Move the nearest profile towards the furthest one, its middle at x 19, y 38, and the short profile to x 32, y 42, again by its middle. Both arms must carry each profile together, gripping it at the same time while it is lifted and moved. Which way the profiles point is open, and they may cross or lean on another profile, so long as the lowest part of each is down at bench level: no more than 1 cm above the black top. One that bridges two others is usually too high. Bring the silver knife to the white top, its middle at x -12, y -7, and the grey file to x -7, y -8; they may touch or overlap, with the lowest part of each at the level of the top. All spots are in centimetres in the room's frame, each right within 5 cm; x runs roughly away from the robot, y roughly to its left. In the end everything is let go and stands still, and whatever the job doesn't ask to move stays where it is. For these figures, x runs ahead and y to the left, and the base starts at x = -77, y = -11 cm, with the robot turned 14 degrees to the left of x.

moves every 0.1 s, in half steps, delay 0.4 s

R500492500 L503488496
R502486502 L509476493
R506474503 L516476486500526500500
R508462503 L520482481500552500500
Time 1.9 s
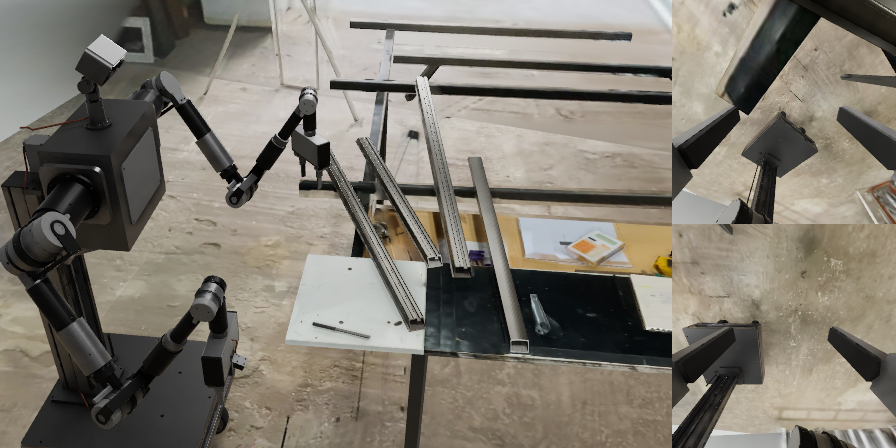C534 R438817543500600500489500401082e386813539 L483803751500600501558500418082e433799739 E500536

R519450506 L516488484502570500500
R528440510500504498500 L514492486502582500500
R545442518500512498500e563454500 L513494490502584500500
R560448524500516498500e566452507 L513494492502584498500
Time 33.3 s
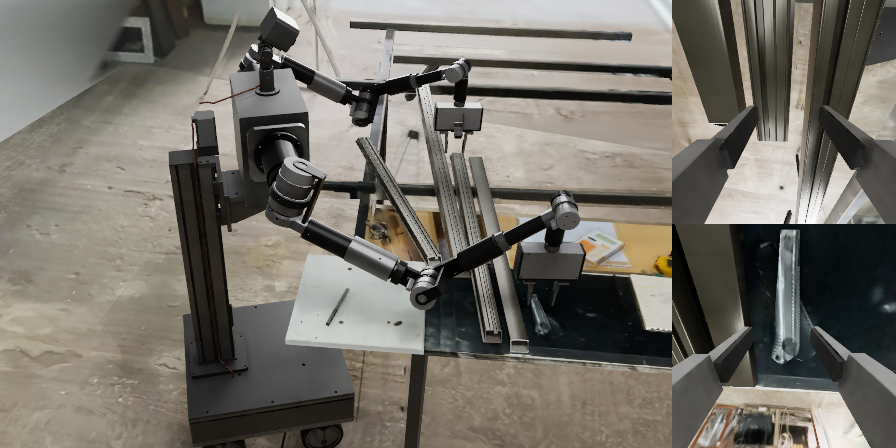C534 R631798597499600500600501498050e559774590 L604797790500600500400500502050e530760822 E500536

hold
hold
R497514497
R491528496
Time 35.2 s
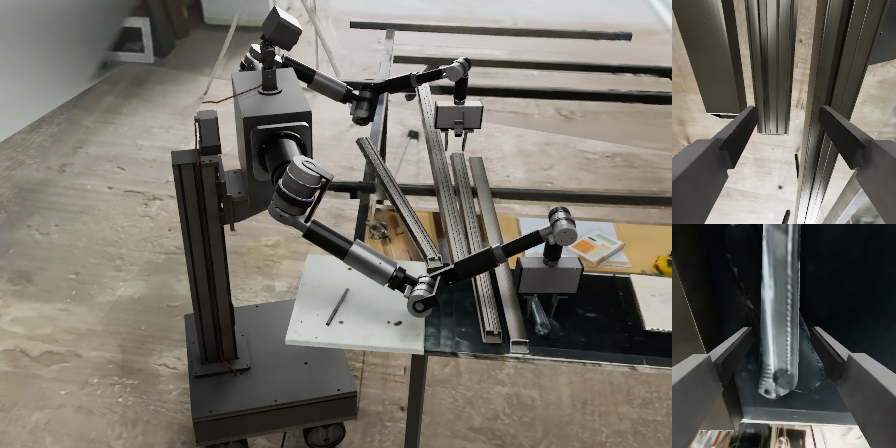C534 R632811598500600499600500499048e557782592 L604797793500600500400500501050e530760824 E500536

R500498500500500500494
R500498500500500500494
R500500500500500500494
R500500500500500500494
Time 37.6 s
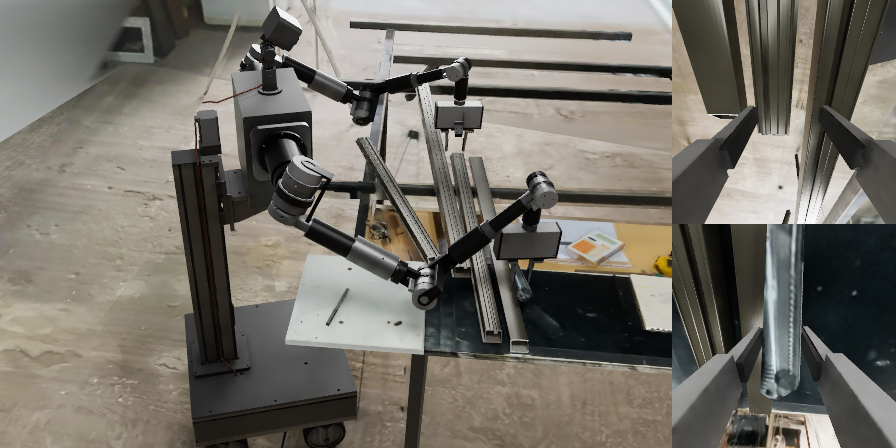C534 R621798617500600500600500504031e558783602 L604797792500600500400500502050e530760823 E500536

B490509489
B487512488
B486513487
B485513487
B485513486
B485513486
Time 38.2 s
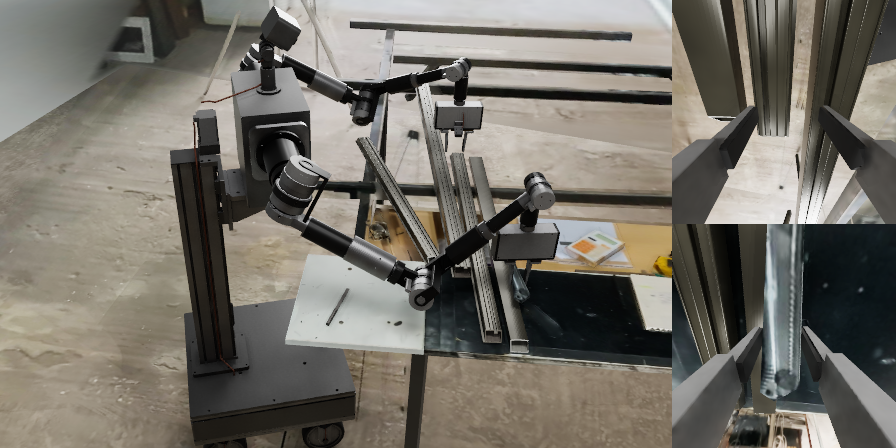C534 R619798615500600500600500503031e556783601 L604797792500600500400500503050e530760823 E500536

B485513486
B485513486
B485513486
B485513486
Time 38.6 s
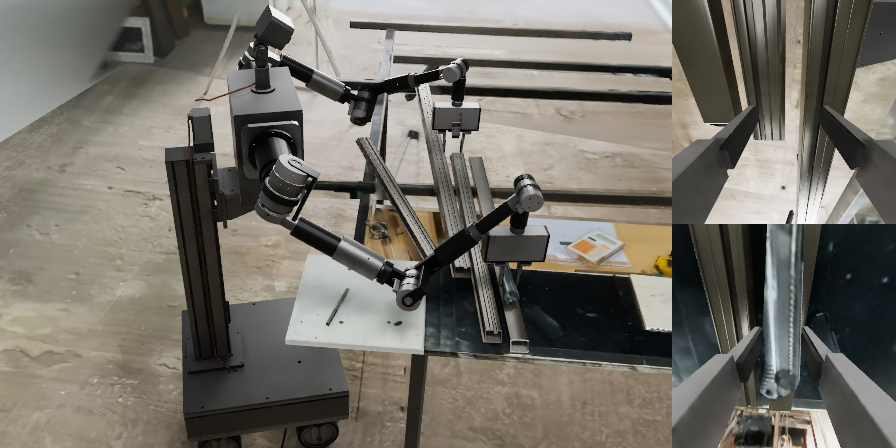C534 R612798613500600500600500501031e549783601 L602797790500600500400500505050e529760823 E500536

B485513486
B485513486
B485513486
B485513486
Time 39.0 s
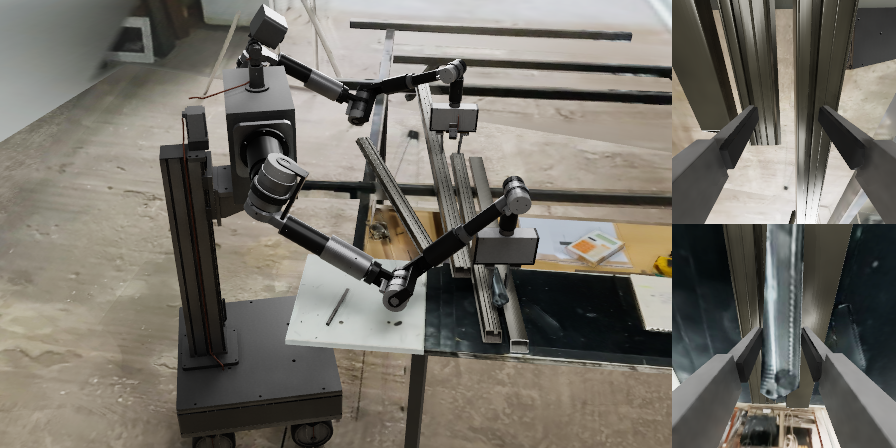C534 R605798611500600500600500498031e542783600 L599797788500600500400500508050e528760823 E500536

B485513486
B485513486
B486513487
B486513487
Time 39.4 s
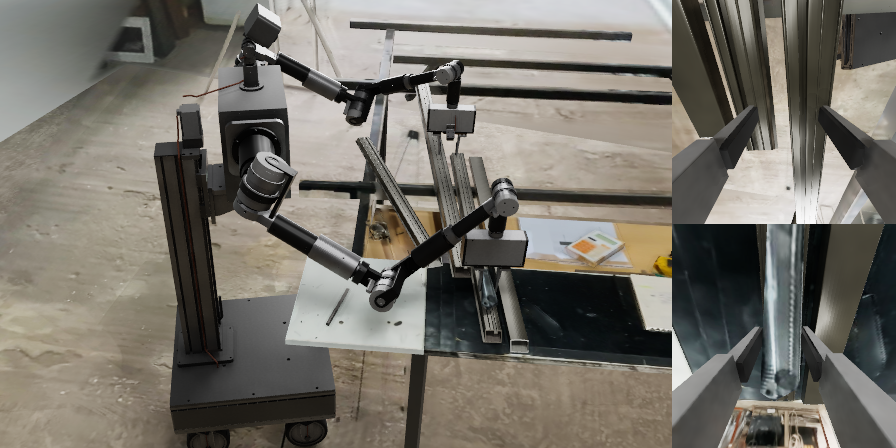C534 R598798609500600500600500495031e535783600 L597797786500600500401500511050e526760823 E500536

B485513486
B485512486
B485512486
B485513486
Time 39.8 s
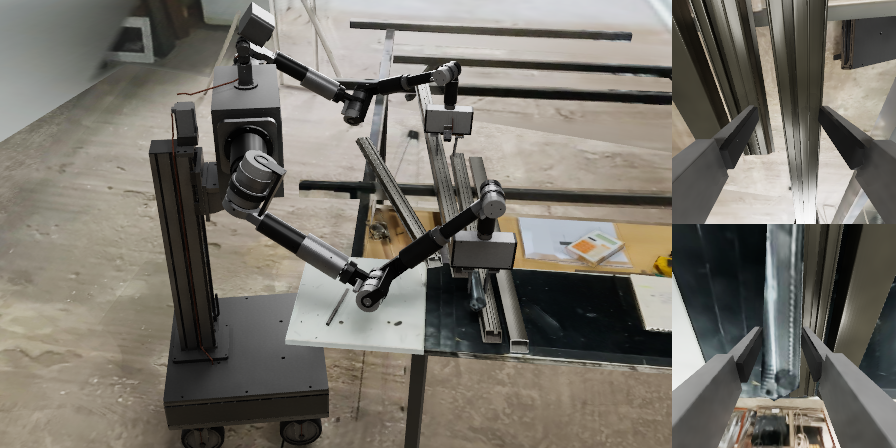C534 R591798607500600500600500493031e527783600 L595797784500600500401500513050e525760823 E500536

B485513486
B485513486
B485513486
B485513486
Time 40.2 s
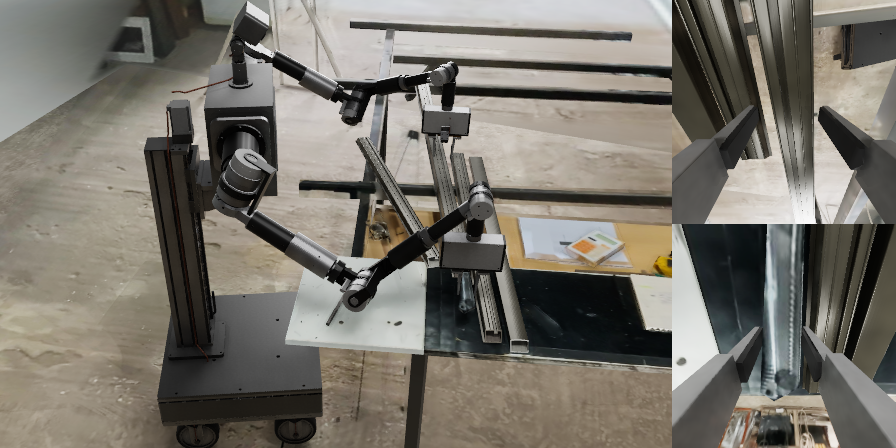C534 R584798606500600500600500490031e520783600 L593797782500600500401500516050e524760823 E500536

B485513486
B485513486
B485513486
B485512487
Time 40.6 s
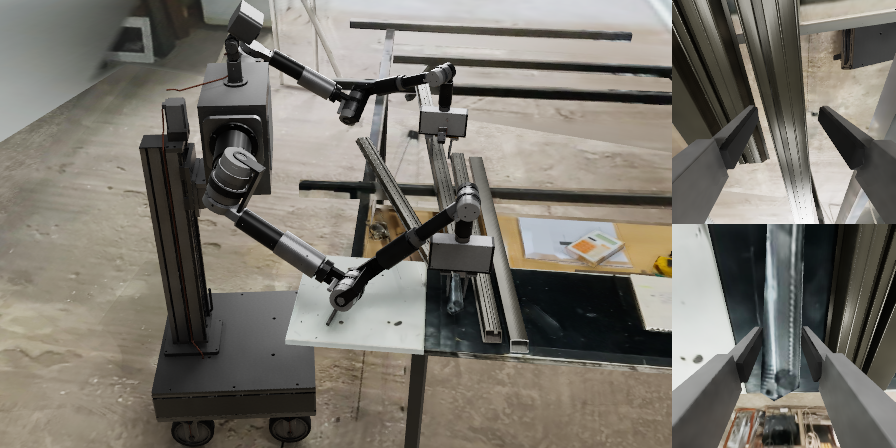C534 R577798604500600500599500488031e513783600 L590797780500600500402500518050e522760823 E500536

B485512487
B485512486
B485513486
B485513486
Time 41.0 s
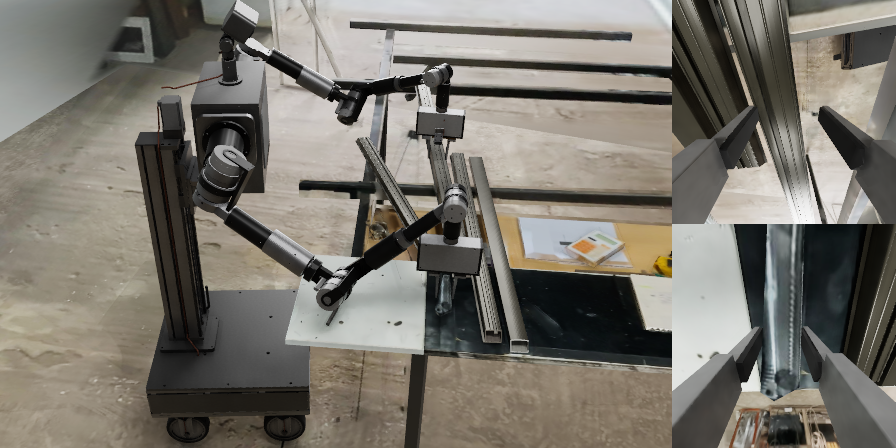C534 R570798603500600500599500485031e506783601 L588797779500600500402500521050e521760824 E500536

B485513486
B485513486
B485513486
B485513486
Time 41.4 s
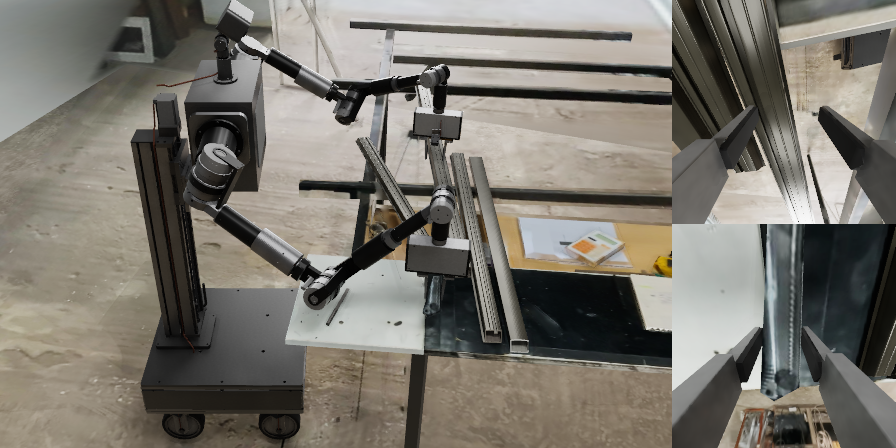C534 R563798602500600500598500482031e499783601 L585797777500600500403500524050e520760824 E500536

B489509490
B492506494
B496503497
hold
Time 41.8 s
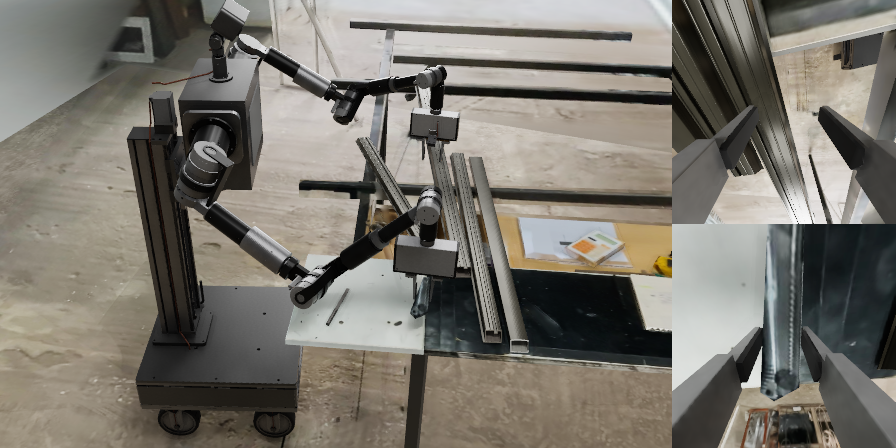C534 R556798601500600500598500480031e492783602 L583797776500600500403500526050e519760824 E500536

hold
hold
R498498500e498502496
R490498501502502496500e487508487
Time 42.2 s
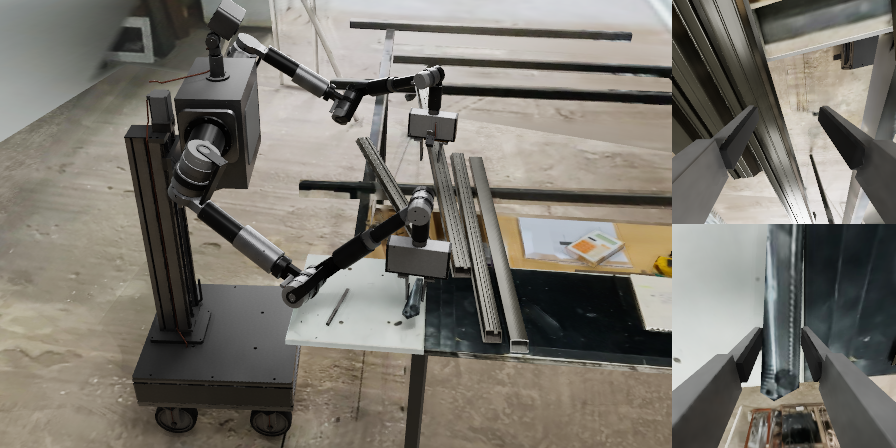C534 R552798600500600500598500478031e487784602 L581797775500600500404500527050e518760824 E500536

R478498503504506492500e473516473
R462498504501508490500e460522460
R446500507501506490500e449526451
R429504514502504492500e439526443
R413508521502504494500e431524440
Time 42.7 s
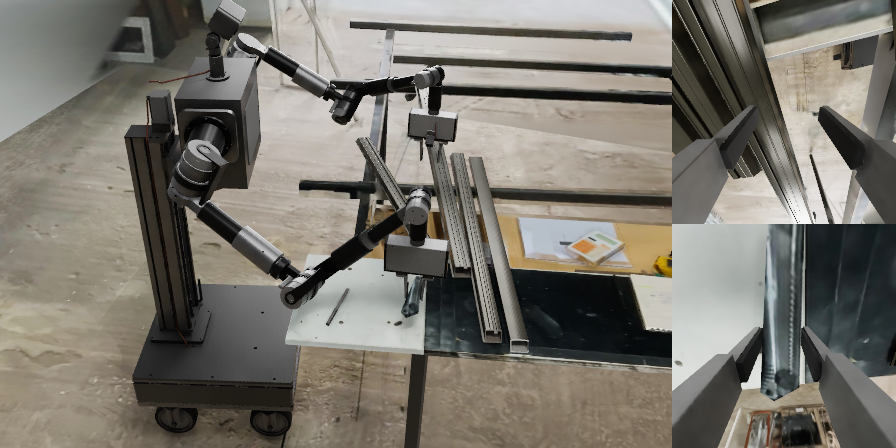C534 R552798602501600501598499478031e487784602 L581797775500600500404500527050e518760824 E500536

R399514525e427520438
R387520528498498502500e423516440
R377524528496494506500e425510444
R373526527497494510500e427504448
